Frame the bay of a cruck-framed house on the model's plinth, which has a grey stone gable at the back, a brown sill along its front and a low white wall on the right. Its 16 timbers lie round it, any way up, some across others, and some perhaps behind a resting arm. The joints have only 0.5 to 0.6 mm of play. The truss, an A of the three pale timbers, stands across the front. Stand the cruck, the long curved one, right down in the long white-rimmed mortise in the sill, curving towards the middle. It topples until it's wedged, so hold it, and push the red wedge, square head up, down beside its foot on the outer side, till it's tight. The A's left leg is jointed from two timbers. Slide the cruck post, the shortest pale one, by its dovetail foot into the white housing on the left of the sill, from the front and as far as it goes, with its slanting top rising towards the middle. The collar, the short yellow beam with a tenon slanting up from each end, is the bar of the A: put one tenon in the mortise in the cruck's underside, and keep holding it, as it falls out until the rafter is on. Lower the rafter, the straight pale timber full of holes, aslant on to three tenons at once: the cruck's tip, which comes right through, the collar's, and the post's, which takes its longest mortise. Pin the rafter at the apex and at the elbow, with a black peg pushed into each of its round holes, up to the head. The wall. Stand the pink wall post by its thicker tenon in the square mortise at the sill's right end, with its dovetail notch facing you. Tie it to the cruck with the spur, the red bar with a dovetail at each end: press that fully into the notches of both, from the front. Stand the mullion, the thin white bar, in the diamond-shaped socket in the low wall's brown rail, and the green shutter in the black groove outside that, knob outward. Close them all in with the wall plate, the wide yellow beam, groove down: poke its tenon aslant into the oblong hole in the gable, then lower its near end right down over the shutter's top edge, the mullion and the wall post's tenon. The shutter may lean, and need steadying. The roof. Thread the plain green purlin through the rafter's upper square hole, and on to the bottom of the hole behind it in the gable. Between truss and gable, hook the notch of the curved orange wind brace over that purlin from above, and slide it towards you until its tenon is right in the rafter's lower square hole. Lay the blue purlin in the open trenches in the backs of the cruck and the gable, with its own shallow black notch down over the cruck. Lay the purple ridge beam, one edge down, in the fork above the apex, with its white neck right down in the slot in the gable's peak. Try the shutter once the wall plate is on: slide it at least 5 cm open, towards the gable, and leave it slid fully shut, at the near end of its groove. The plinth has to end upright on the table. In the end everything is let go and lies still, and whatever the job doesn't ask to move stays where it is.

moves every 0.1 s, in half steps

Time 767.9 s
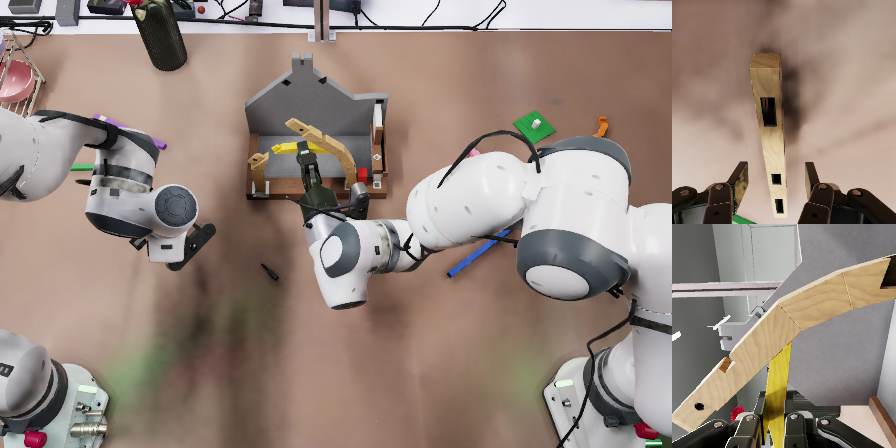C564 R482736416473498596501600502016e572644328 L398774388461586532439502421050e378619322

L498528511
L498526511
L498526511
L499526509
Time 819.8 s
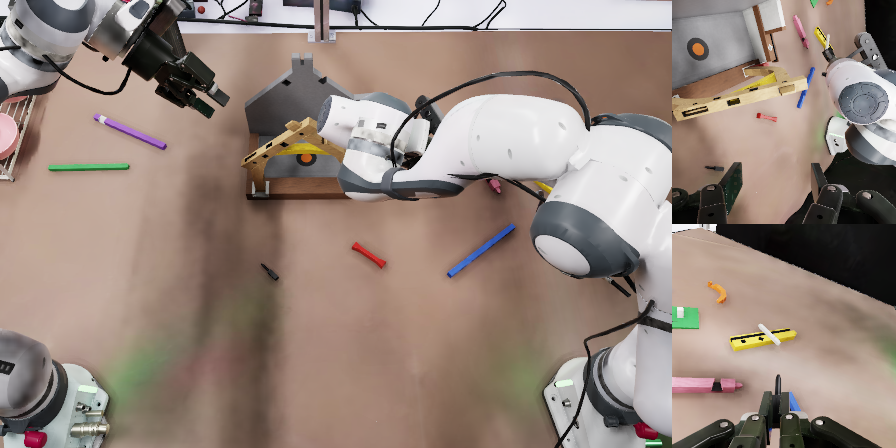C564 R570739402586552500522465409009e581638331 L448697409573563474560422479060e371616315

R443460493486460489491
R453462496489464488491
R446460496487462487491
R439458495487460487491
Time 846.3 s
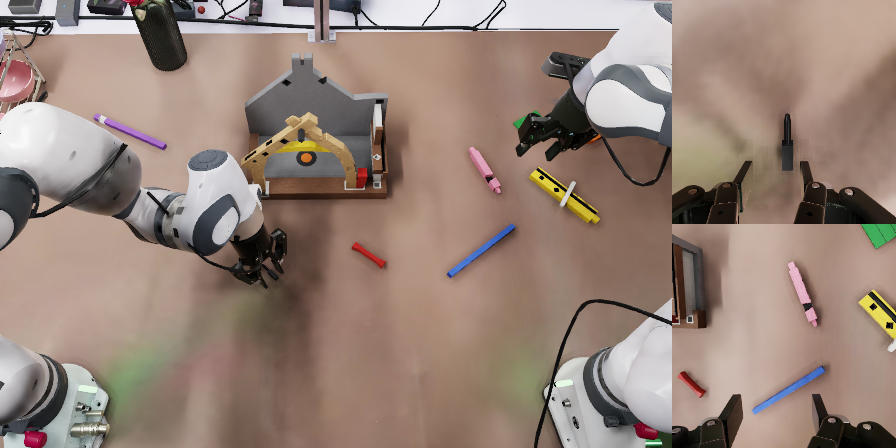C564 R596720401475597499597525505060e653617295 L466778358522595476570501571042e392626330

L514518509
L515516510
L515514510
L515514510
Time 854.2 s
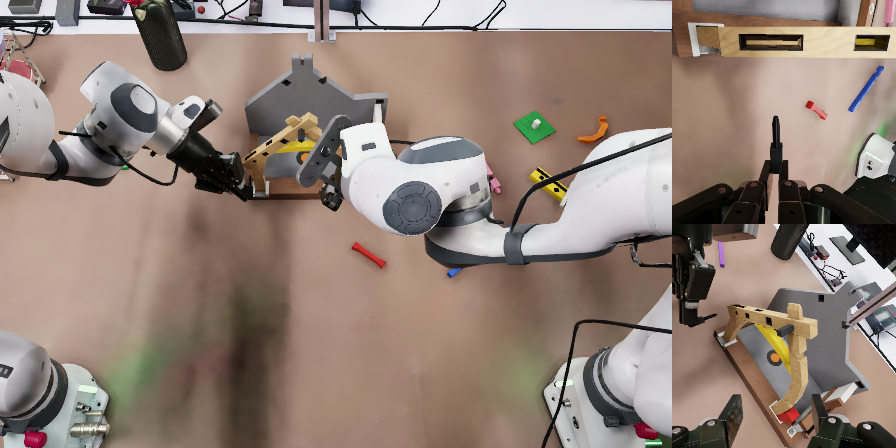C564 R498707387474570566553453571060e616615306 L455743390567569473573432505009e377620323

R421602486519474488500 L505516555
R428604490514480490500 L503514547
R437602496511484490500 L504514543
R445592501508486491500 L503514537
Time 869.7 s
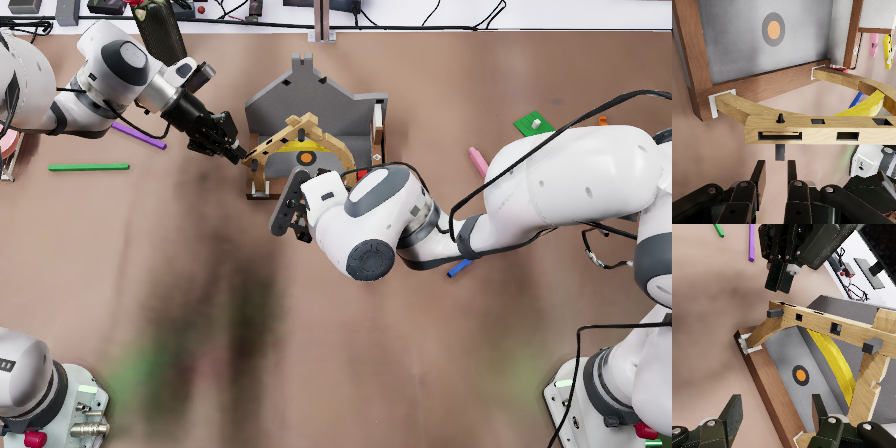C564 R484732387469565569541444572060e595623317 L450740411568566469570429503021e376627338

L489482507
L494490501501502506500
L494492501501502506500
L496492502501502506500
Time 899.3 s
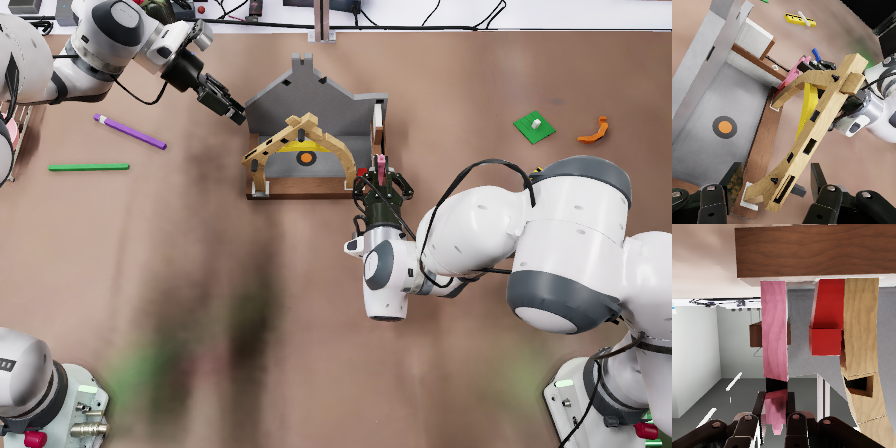C564 R524750418500498600400501500018e569644318 L452728428573563474519445419059e376630343

R501502498497498501514
R501502498497498501512
R501502498497498501512
R498498499497498501505
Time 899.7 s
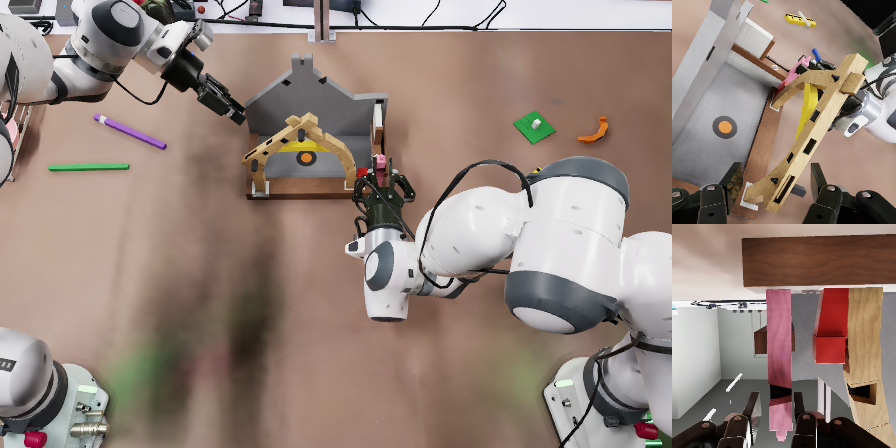C564 R525752418500499600400502500030e568644318 L452728428573563474519445419059e376630343

R496490500
R493484500
R493482500
R493482500
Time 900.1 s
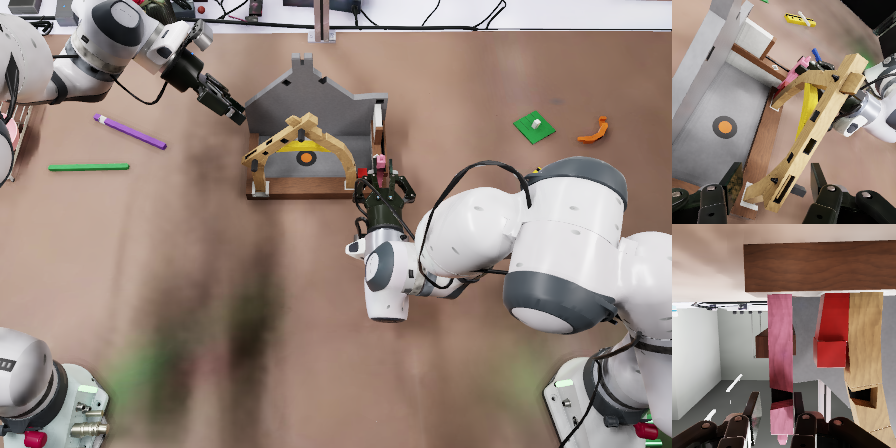C564 R525752418500499600400501500030e568645318 L452728428573563474519445419059e376630343

R493484500
R496486500
R498492499
R501492491
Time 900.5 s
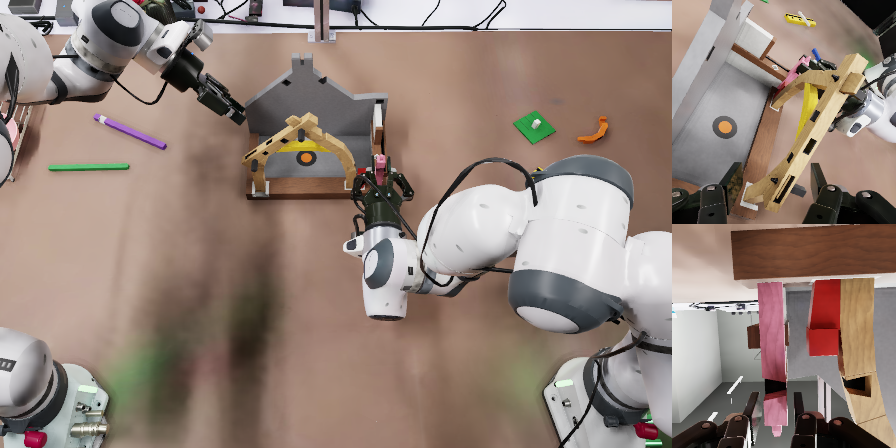C564 R524750418500500600400499500030e569643318 L452728428573563474519445419059e376630343

R503490483
R505484470
R502476459
R502468444
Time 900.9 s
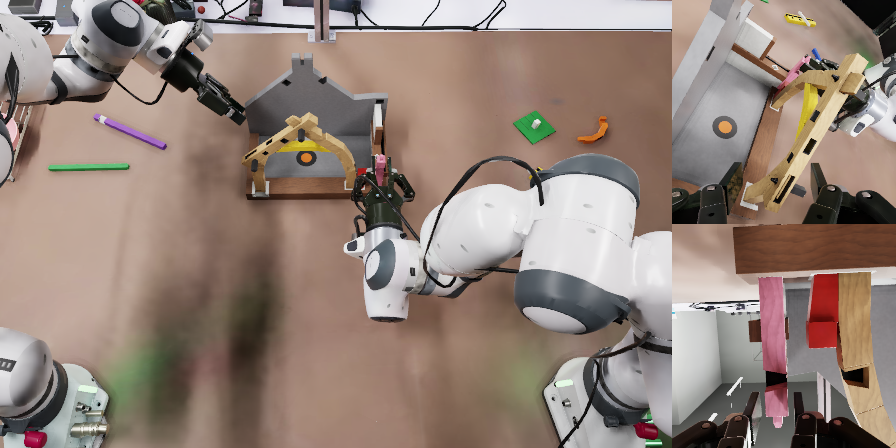C564 R524748416499500600400499499030e571641317 L452728428573563474519445419059e376630343

R503460436
R506466445503502495500
R510474461504502493500
R513484475504504493500
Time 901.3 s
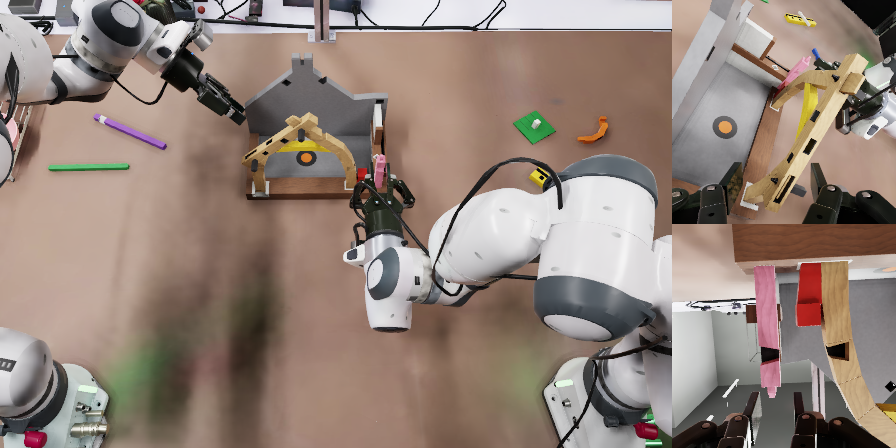C564 R523745410497501600400498497030e573638315 L452728428573563474519445419059e376630343

R514490485504504493500
R512492489504504493500
R510492488506504494500
R507494488505504496500
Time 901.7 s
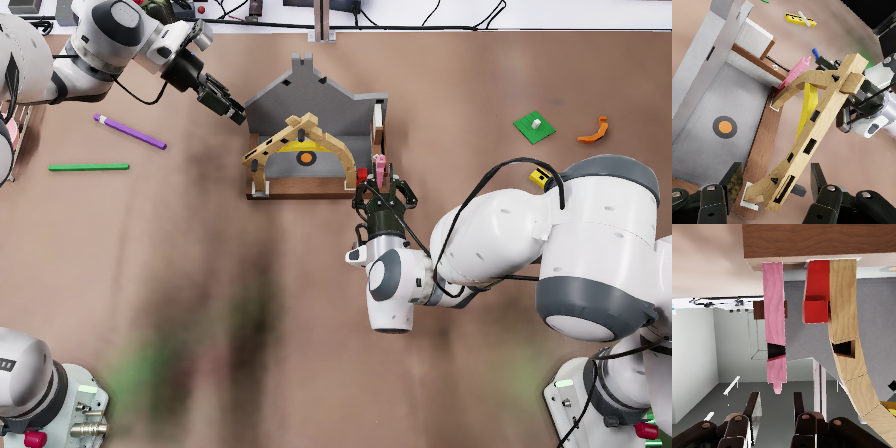C564 R524744409498500600400500498030e574637314 L452728428573563474519445419059e376630343

R502496489
R500498493
hold
hold
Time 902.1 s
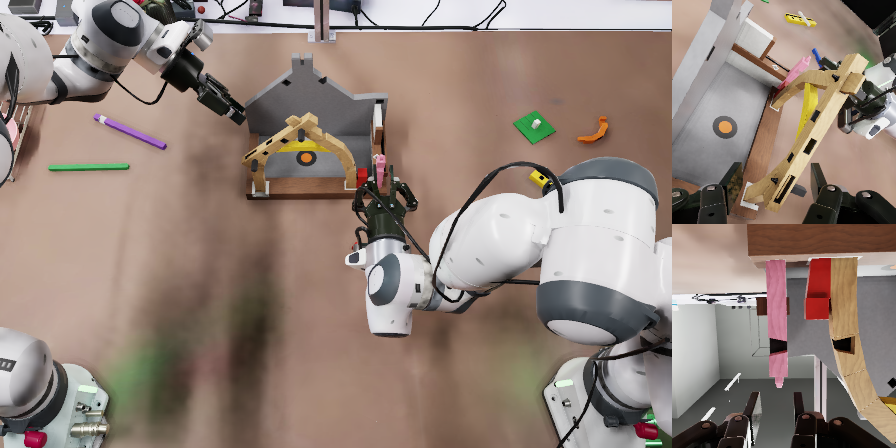C564 R524744408499499600400501499030e573637313 L452728428573563474519445419059e376630343

R501502503
R501502503
R501502503
R501502503
R501502503
R501502503
R501502503
R501502503
R501496494496512507500
R503490483493526512500
R501480472488536519500
R492470467488542523500
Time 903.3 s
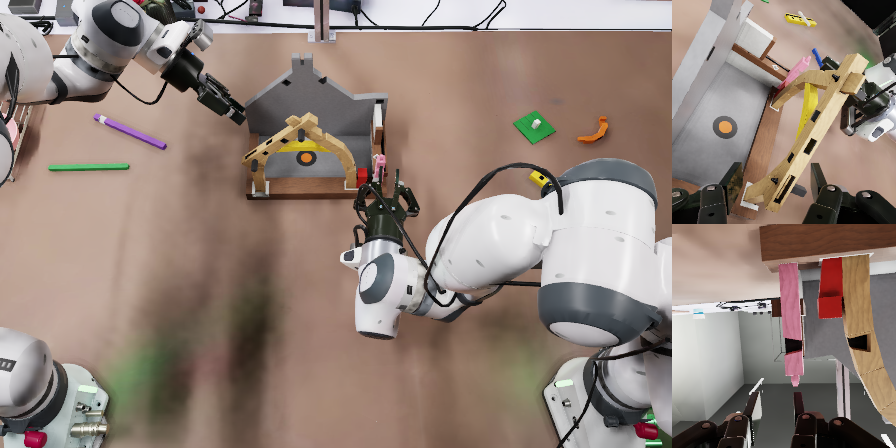C564 R528743406513503599401495513030e573637313 L452728428573563474519445419059e376630343

R494466468487544525500
R498466473487544525500
R507468478488544526500
R512470481487544528500
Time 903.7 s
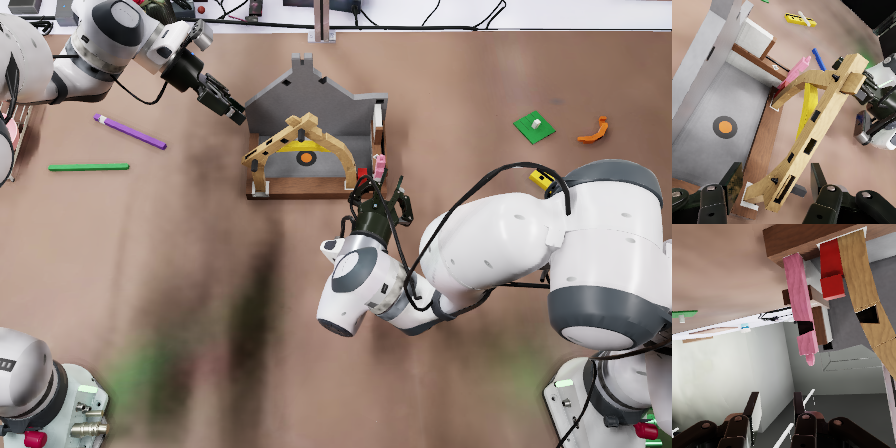C564 R530739400536512593408484537030e575636312 L452728428573563474519445419059e376630343

R518470486489544529500
R521470489489546529500
R528470494488546530530
R530470498488546530530
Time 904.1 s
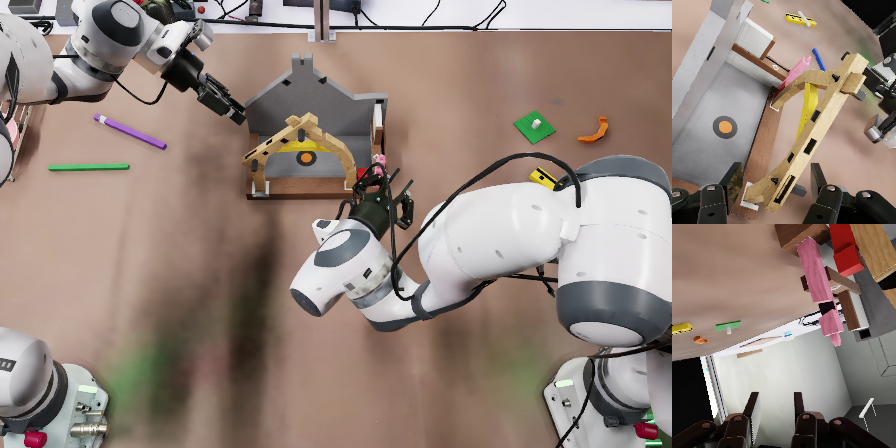C564 R535735397554523581423475559037e577634312 L452728428573563474519445419059e376630343

R533468500490544531530
R538466500491544532517
R542466501493546533500
R547464501495546535500
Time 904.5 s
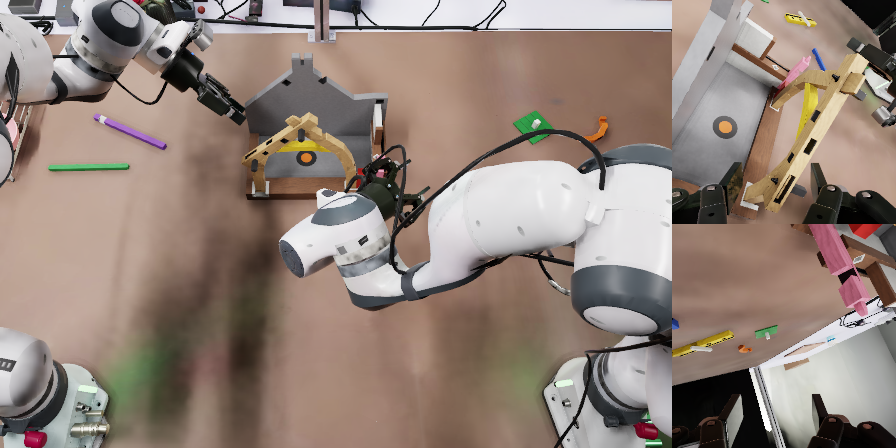C564 R542731396567536564443470577061e581631315 L452728428573563474519445419059e376630343

R550464503498548537500 L503474492507508504500
R553464505500548538500 L505450484513516506500
R551466509502544534500 L516428467516522508500
R549466509503540533500 L523414448519526507500
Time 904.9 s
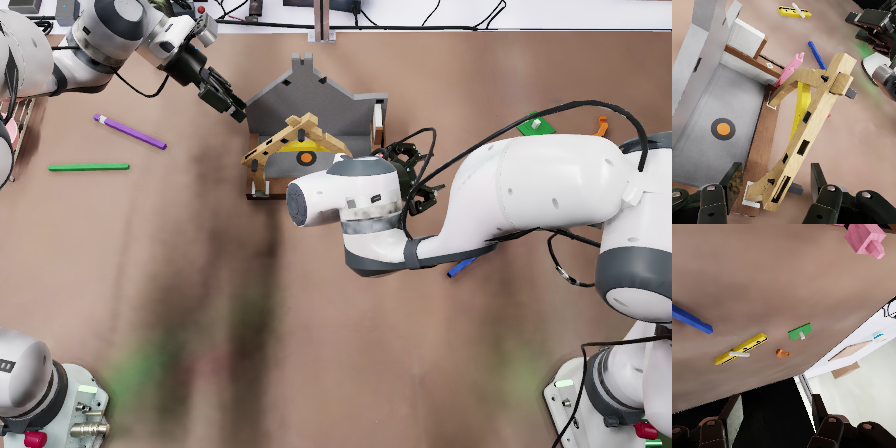C564 R550726396573550547467466588061e588627316 L454724427569567472514450415059e376629342

R540472508504536528500 L523416441517524506500
R538474507505534527500 L529428428517522506470
R539478506504532524500 L534440420516520508470
R541478507506532525500 L538450410516520508472
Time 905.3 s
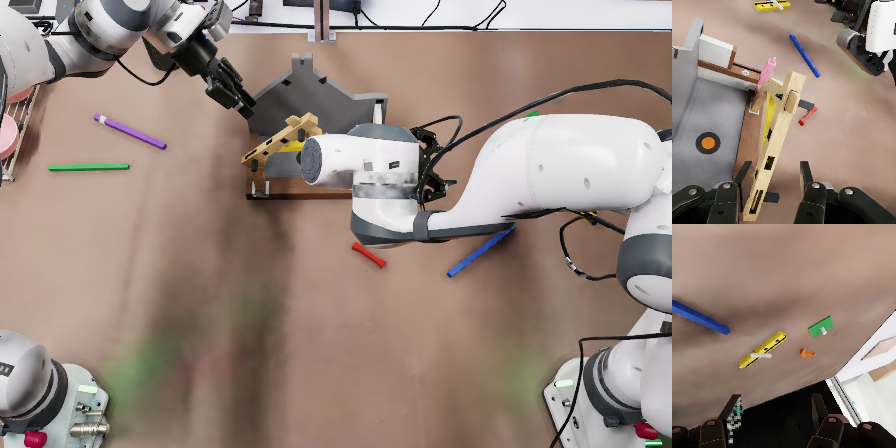C564 R557723397574558534486465592061e594624317 L460713420563572470504458409035e377625335

R531482507504524519500 L525468423510514506487
R533482507506524520500 L526476422513512506500
R536482506505526522500 L528484421513512506500
R542482505506530525500 L538486413515514507500
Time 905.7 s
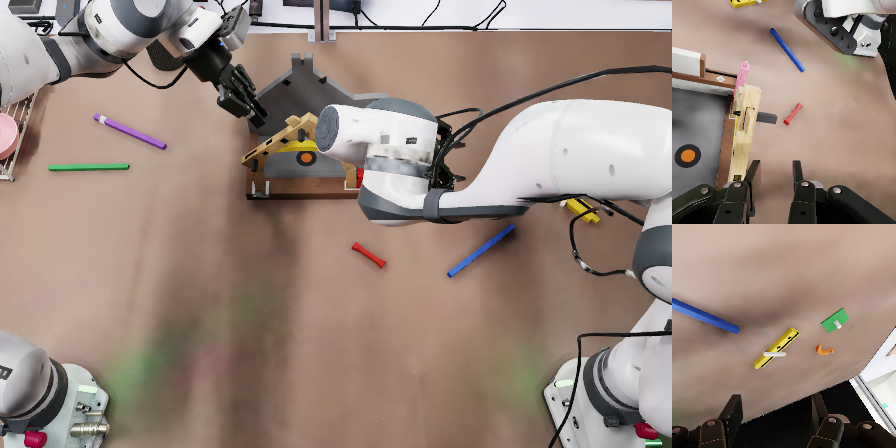C564 R562720397572565524500465594061e598622317 L466709411558575467497462408029e379622329

R533486507506524520500 L530490429513510506500
R535486508508526521500 L535494430515510507500
R533488507507526523500 L537500429516510508500
R537488509507530526500 L546504423516512508500
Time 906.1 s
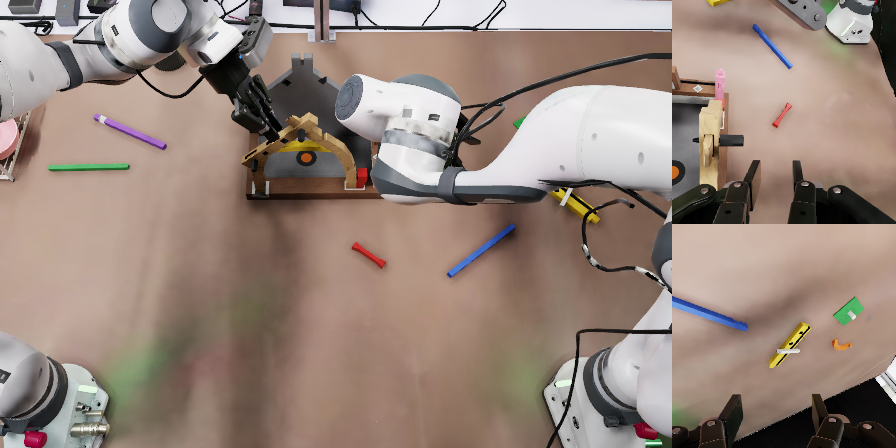C564 R567718397569570515514466593061e603620317 L474707402553578467490467406029e380621325

R530490509508524521500 L533504436513508506500
R531488510508524521500 L536510435513508506500
R532488509509526522500 L538518436516510505500
R535488508510530525500 L545522432517512506500
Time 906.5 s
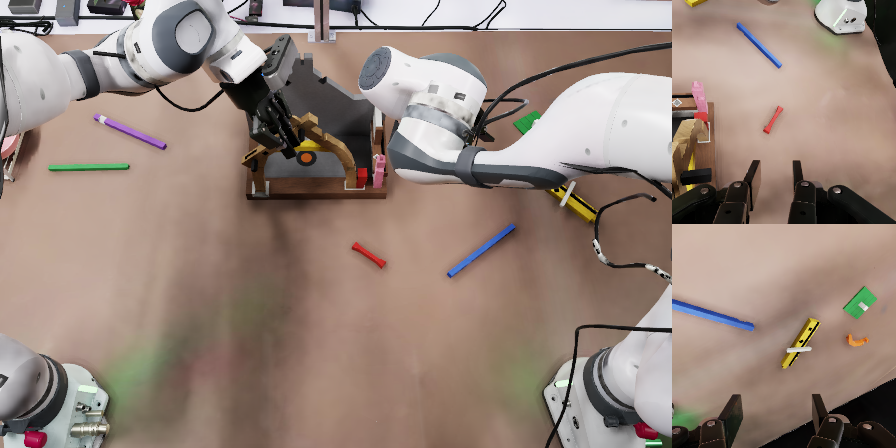C564 R572716398564576508528467590061e608618316 L482709393549581467484472405029e382620322

R530490509508524521500 L535518444515508507500
R531490510509526522500 L537524445515508507500
R531490510509528522500 L540532447515508507500
R534488510510532525500 L548540445516512505500
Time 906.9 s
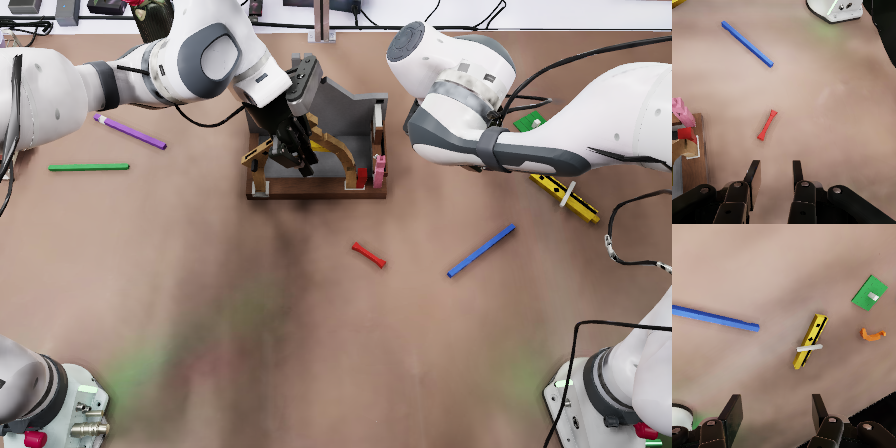C564 R577714398558582501541470586061e614617315 L490712386545584469478477405029e384620320

R527490510509526520500 L538536455511508505500
R527490510511526521500 L542546460511510505500
R527492510511528521500 L545556467513510506500
R530492509511532524500 L555566466515512507500
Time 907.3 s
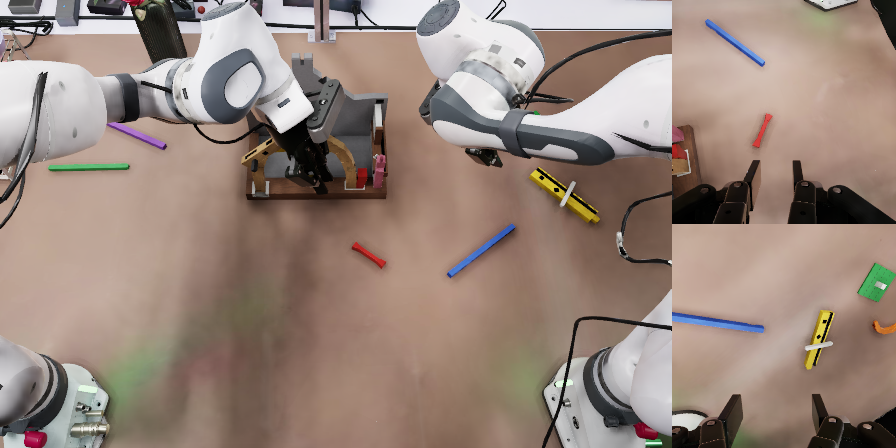C564 R581713398550586495553474581061e619616313 L496717380540587471472482406029e387621321

R524492510509526520500 L546554472511508505500
R524492510509526520500 L548558476510510504500
R524492510511528521500 L548562483512512503500
R525494509511532524500 L555570485514514504500
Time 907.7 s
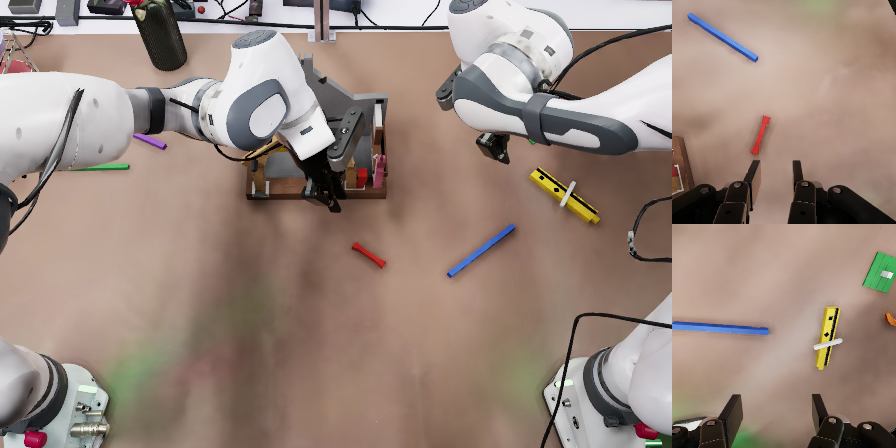C564 R585712399542590491564478574061e623615312 L502726375536590474465486407029e391623323

R522494509510526518500 L548556488511510502500
R522494509511528521500 L550562489509510501500
R521494508511530521500 L548568495511512502500
R522496509511534524500 L549578498512514503500
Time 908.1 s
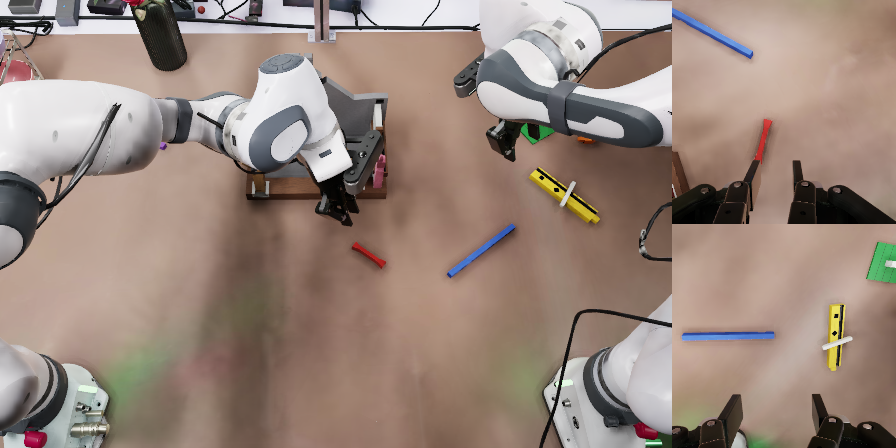C564 R588711399532594487574484565061e628614310 L508736373531592476459491409029e397628327

R520496510510528518500 L542560498509510501500
R520496510510528518500 L540566499509510501500
R518498509512530519500 L537572505512512503500
R518498509512534522500 L538582507514514504500
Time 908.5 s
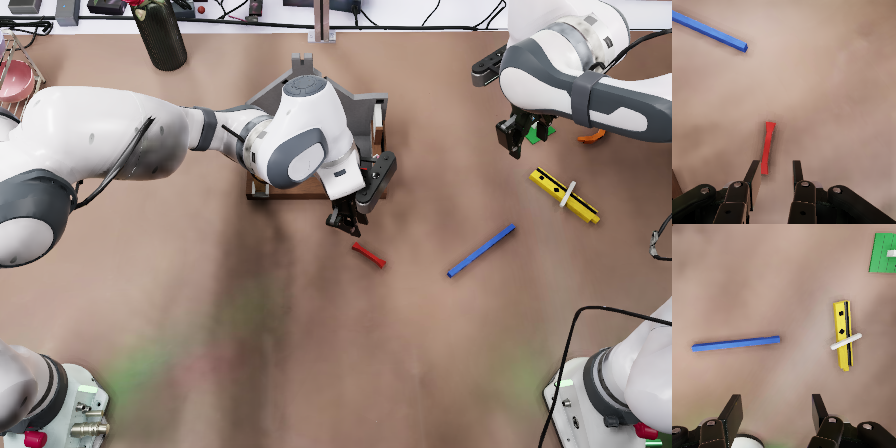C564 R591712400522596486582489556061e632614308 L513747373528594479452494412029e402633332

R516498508510528518500e525498471 L532564506511510502500
R517500506511530521500e528500466 L530570505511512502500
R516502508511534521500 L526574507514514504500
R515502510511534521500 L522570509514516504500
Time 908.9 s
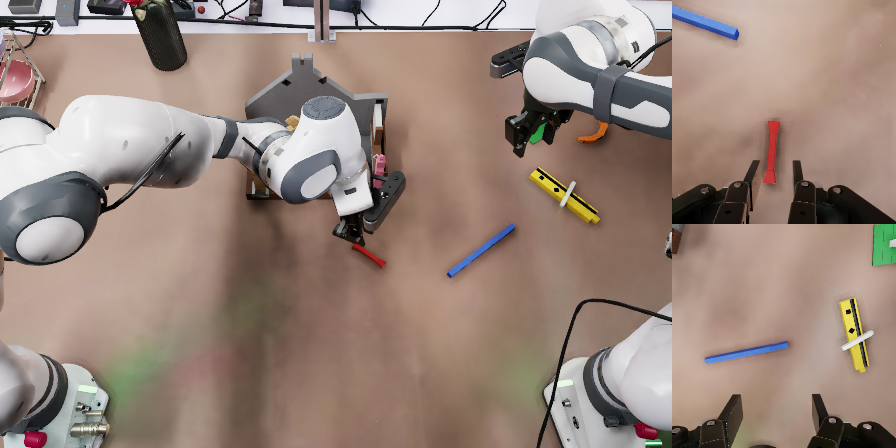C564 R594713400511598485589497545061e635614304 L516758373523596482446498416029e408639335

R515506507512538522500 L523568505511512502500
R512506507513538525500 L521560504507508500500
R513506506511536524500 L517550503506506499500
R513512506512538526500 L511530505504504498500
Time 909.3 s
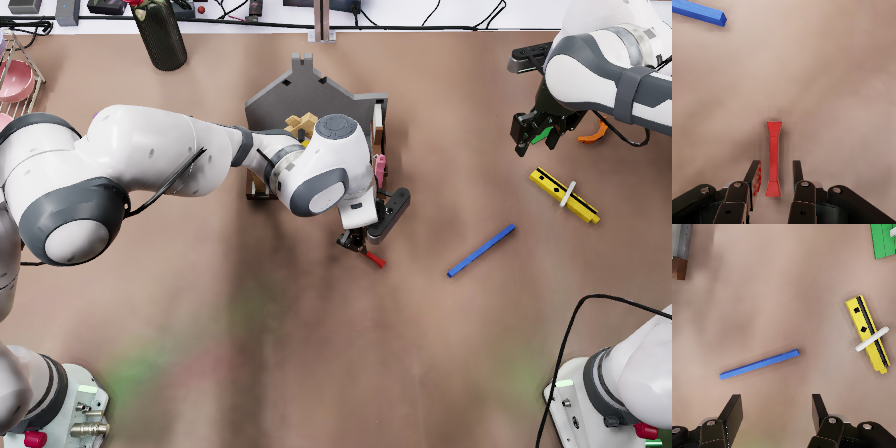C564 R595715400497599487595506532061e639614301 L517768373520597484442499419029e413644336

R511514505512540526500 L510514504
R508512505512538522500 L508502505
R507510504512534519500 L507496504
R504508505510530518500 L505496503
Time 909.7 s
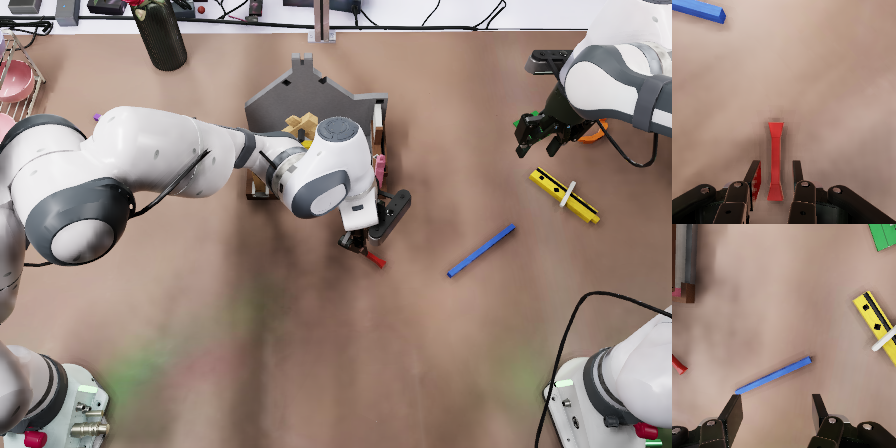C564 R596718400485599492597516518061e643615297 L518769373520597485442499419029e413645337

R503508507510528518500 L505496503
R505508508508528517500 L504498500
R505506508508526514500
R506500506506520509500
